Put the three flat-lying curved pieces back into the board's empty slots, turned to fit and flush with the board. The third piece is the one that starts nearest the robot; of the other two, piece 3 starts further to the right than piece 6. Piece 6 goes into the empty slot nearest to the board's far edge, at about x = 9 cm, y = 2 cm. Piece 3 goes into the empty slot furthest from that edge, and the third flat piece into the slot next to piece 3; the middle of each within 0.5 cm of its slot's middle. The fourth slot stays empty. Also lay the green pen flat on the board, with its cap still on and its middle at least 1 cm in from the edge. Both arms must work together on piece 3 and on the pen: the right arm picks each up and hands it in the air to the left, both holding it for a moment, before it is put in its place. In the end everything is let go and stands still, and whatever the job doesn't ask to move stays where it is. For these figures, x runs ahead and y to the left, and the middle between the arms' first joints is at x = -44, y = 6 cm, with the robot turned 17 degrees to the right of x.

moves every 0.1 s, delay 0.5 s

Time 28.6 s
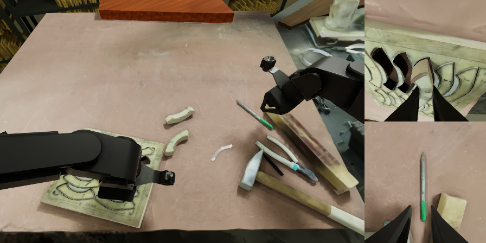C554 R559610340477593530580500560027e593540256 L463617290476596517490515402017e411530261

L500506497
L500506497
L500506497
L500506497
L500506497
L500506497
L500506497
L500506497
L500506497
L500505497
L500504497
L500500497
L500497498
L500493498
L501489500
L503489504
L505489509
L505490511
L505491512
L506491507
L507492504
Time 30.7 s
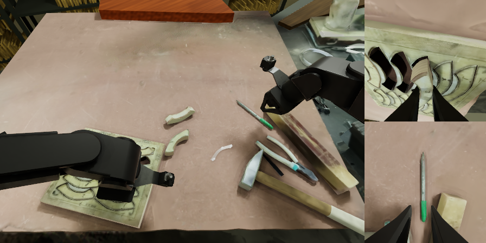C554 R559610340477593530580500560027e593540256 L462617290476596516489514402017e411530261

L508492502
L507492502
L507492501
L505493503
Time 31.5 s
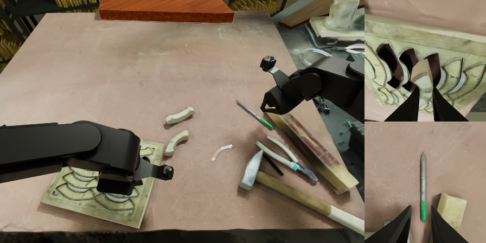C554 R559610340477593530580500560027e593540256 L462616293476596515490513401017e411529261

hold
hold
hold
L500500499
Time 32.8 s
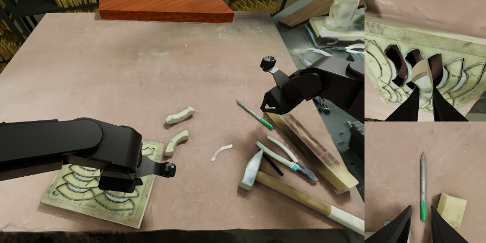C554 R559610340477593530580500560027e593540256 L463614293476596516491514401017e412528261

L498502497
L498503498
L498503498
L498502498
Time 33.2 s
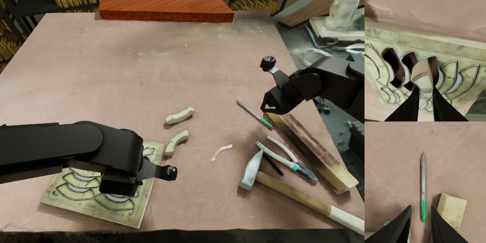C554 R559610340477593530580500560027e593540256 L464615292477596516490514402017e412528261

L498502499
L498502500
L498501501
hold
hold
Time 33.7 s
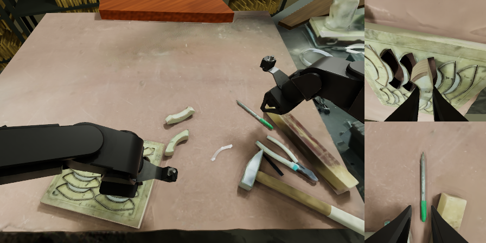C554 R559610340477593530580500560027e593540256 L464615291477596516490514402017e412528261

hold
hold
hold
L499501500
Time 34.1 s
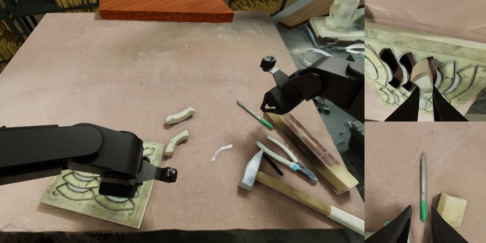C554 R559610340477593530580500560027e593540256 L464615291477596516490514402017e412528260

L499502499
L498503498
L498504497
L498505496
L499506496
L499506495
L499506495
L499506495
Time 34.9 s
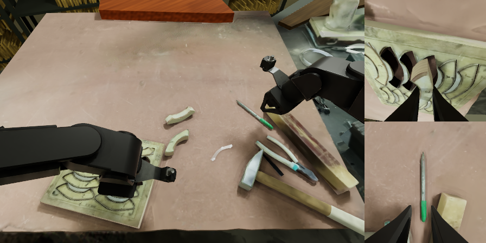C554 R559610340477593530580500560027e593540256 L463615291477596517490515402017e411528260

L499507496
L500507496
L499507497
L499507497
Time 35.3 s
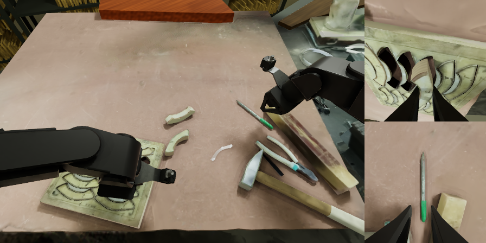C554 R559610340477593530580500560027e593540256 L463615291477596517490515402017e411529260

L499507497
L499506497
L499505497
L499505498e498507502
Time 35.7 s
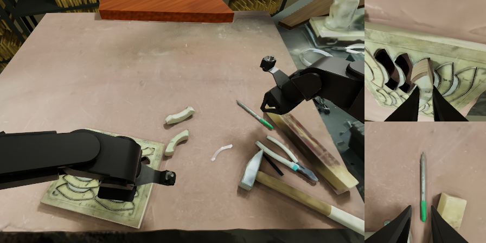C554 R559610340477593530580500560027e593540256 L463616290478596517490515402017e411530260

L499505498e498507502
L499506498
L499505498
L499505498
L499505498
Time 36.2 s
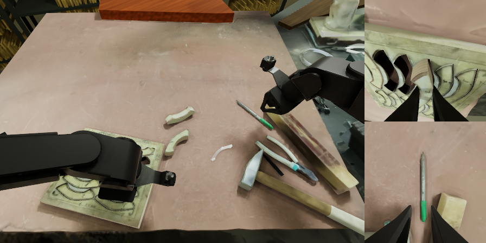C554 R559610340477593530580500560027e593540256 L463617290478596518490516402017e410530261

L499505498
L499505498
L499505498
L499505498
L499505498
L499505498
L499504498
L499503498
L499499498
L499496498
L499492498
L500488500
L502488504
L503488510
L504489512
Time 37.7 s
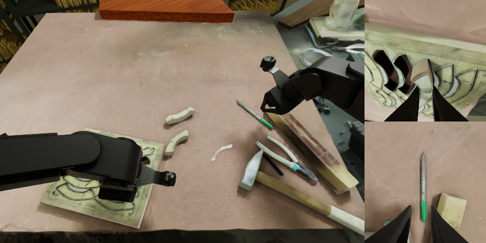C554 R559610340477593530580500560027e593540256 L463617290478596518489516402017e410531261

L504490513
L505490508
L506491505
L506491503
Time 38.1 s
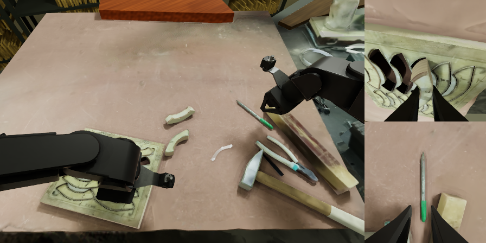C554 R559610340477593530580500560027e593540256 L462617289477596516488513402017e410531260

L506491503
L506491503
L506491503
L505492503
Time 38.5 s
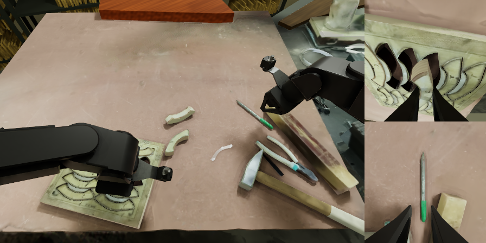C554 R559610340477593530580500560027e593540256 L461616292476596516490514401017e410531261

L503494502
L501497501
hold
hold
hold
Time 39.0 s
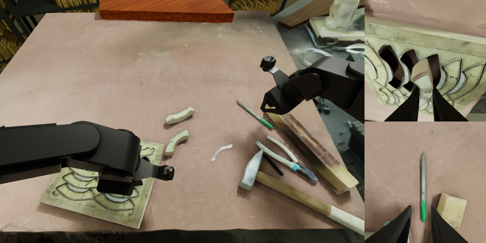C554 R559610340477593530580500560027e593540256 L463615293477596516490514401017e411530261

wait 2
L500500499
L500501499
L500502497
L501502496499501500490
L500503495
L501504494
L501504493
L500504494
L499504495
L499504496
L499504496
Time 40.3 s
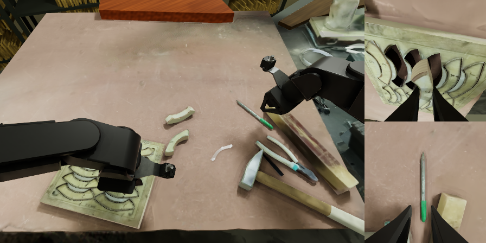C554 R559610340477593530580500560027e593540256 L463614293477596516490514402017e411529260

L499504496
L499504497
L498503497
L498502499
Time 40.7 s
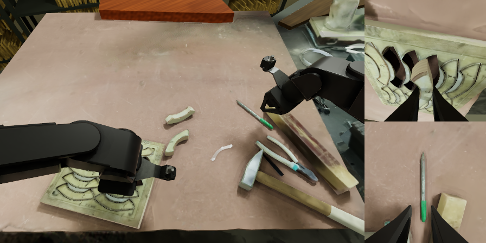C554 R559610340477593530580500560027e593540256 L463614292477596516490514402017e411529260

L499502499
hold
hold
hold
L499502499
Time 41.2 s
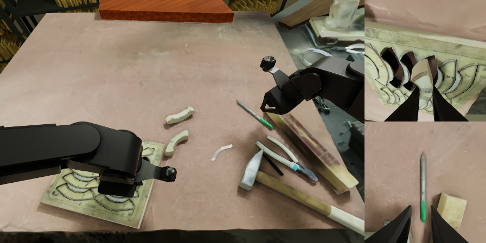C554 R559610340477593530580500560027e593540256 L464614291478596516489514402017e411529260

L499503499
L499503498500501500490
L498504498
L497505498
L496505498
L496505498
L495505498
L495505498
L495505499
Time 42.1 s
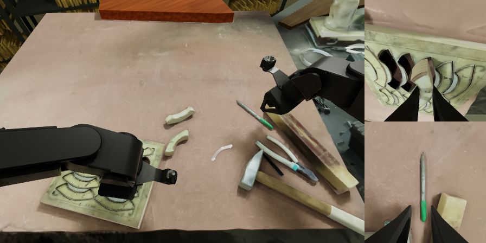C554 R559610340477593530580500560027e593540256 L464615290478596516488514402017e411530260

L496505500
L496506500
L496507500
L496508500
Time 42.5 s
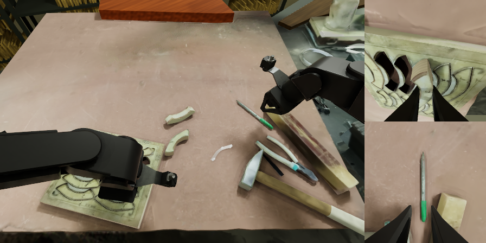C554 R559610340477593530580500560027e593540256 L464616289478596516488514402017e410530261

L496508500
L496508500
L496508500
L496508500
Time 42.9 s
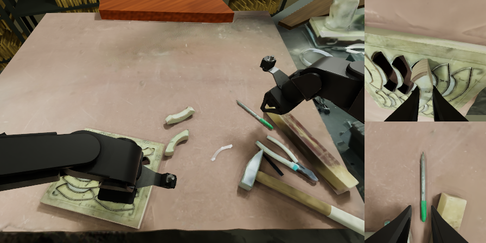C554 R559610340477593530580500560027e593540256 L464616289478596517488514402017e410531261

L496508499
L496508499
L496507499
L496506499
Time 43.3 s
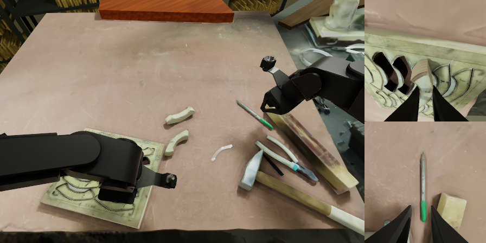C554 R559610340477593530580500560027e593540256 L464616289478596517488515402017e410531261

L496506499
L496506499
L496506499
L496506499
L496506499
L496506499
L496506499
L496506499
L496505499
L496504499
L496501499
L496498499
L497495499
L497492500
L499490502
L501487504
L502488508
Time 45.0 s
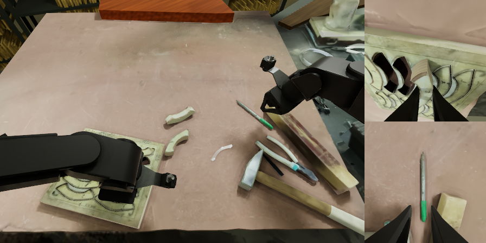C554 R559610340477593530580500560027e593540256 L464617289479596517488515402017e410531261

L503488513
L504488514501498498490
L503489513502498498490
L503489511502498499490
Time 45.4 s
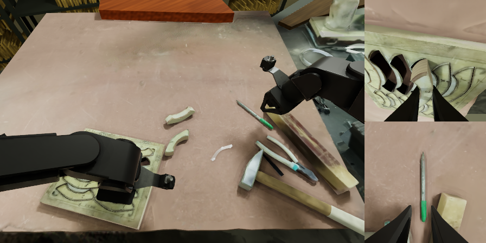C554 R559610340477593530580500560027e593540256 L463617289477596516487513402017e410531261

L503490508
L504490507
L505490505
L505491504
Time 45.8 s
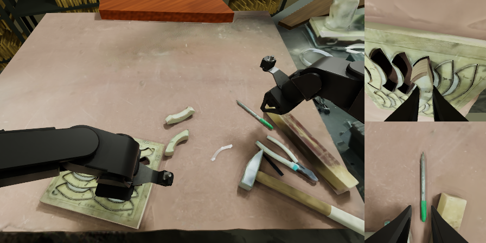C554 R559610340477593530580500560027e593540256 L462617290477596514488512401017e410531261

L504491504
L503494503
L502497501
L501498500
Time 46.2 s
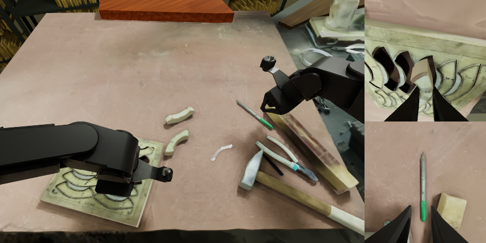C554 R559610340477593530580500560027e593540256 L462616292478596514489512401017e410531261

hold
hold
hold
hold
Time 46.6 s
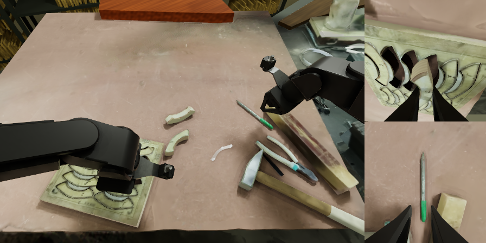C554 R559610340477593530580500560027e593540256 L463615293478596515489513401017e410530260

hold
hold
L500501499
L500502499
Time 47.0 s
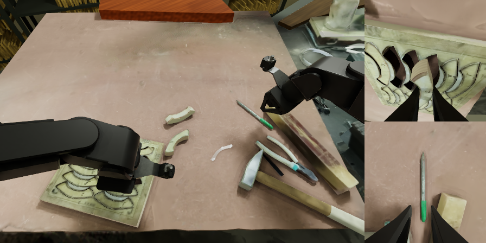C554 R559610340477593530580500560027e593540256 L463614293478596515489513401017e410529260

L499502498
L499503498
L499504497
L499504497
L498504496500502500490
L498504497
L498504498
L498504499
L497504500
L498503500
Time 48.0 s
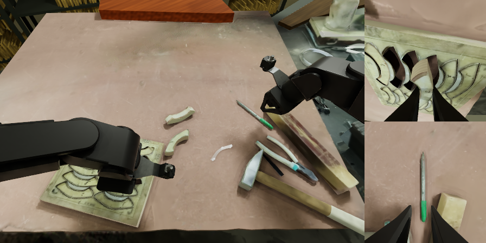C554 R559610340477593530580500560027e593540256 L463614293478596515489513401017e410529260

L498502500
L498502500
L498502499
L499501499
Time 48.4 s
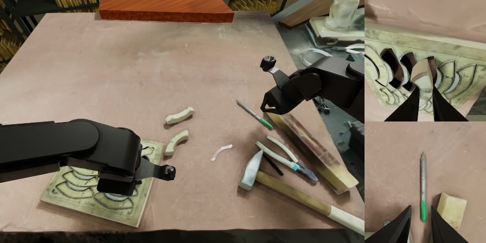C554 R559610340477593530580500560027e593540256 L463614292479596516488513402017e410529260

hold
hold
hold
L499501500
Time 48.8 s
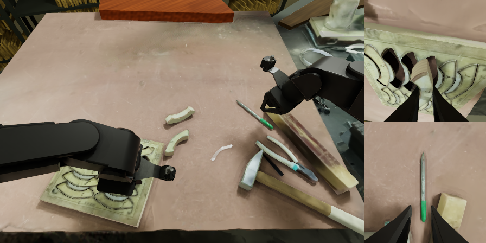C554 R559610340477593530580500560027e593540256 L463614292478596516488514402017e410530260

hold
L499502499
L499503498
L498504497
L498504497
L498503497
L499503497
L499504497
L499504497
